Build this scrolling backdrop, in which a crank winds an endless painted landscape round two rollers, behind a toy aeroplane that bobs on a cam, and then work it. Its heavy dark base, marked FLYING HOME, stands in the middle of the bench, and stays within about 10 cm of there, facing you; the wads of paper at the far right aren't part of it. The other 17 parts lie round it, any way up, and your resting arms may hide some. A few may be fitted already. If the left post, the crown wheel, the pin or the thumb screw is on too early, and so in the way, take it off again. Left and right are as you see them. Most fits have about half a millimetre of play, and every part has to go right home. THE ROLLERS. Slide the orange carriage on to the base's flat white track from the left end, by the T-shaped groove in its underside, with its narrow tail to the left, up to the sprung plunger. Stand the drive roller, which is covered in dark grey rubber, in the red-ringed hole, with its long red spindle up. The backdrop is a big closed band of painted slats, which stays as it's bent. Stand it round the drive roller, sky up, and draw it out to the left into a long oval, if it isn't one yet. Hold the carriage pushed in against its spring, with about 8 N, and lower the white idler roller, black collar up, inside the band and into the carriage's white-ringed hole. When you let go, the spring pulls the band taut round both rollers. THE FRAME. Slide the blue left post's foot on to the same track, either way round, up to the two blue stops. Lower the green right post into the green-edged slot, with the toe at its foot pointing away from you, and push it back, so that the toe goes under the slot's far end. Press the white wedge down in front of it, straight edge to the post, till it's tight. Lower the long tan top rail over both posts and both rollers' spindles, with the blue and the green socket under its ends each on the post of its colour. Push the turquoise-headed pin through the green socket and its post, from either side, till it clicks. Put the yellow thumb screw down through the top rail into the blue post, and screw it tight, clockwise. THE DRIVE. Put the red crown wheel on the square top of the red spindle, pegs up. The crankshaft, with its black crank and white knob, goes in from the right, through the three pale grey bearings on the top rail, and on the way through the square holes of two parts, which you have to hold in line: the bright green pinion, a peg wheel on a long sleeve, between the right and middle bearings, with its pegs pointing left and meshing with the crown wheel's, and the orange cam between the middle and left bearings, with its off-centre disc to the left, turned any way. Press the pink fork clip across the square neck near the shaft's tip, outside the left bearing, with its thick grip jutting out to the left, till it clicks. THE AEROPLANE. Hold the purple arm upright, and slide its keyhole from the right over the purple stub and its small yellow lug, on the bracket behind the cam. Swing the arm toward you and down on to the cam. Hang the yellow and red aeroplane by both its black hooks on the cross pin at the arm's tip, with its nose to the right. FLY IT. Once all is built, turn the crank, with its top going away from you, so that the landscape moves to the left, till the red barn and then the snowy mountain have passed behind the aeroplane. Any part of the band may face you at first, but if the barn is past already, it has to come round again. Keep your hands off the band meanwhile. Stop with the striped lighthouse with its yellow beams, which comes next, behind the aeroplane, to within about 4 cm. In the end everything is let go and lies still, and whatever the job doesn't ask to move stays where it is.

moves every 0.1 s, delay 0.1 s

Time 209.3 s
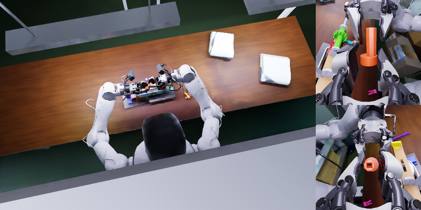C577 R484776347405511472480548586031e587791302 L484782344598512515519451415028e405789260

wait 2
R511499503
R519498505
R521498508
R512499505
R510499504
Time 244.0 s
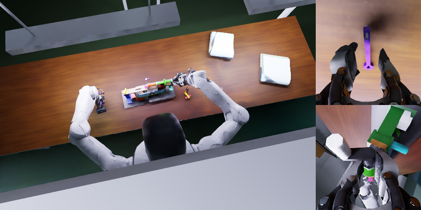C577 R528810368445578530520547414018e618768293 L385848337499600503405500469032e394746266

L500519502
L501515500
L501506500500499500467
L501500501501499500467
L502500501500499500481
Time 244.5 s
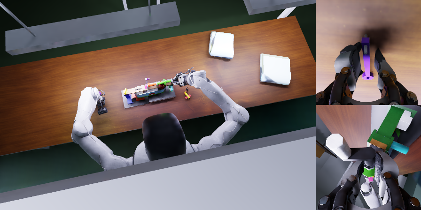C577 R528810368445578530520547414018e618768293 L384855337498600503405499469014e395751268

L502500500500500499491
L501500501500500499491
L500500500500500500491
L500491500
L501483500
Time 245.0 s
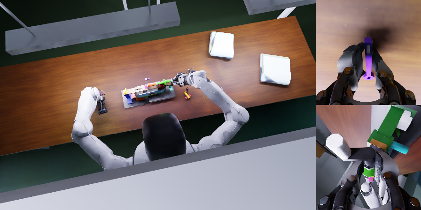C577 R528810368445578530520547414018e618768293 L385855337499600503405500469010e395750268

L498477501
L498477500
L498486500
L499496500
hold
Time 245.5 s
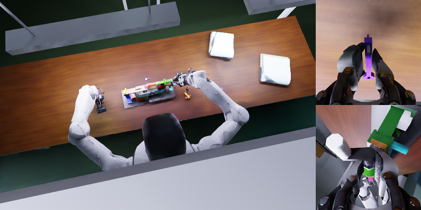C577 R528810368445578530520547414018e618768293 L385846338499600504405500469010e393745266

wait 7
L508483503499488493491
L516467505498477486491
L522456513499475483491
L527456513498476482491
L533455514496477482491
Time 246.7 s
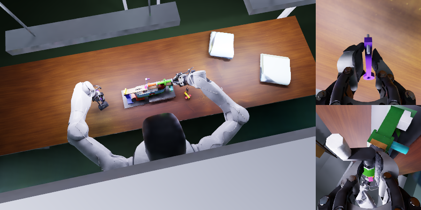C577 R528810368445578530520547414018e618768293 L393834339518598501421515441010e393743265

L536454515495478481491
L541453517495480481491
L543454517495481481491
L545456518495483481491
L546457517494484481491
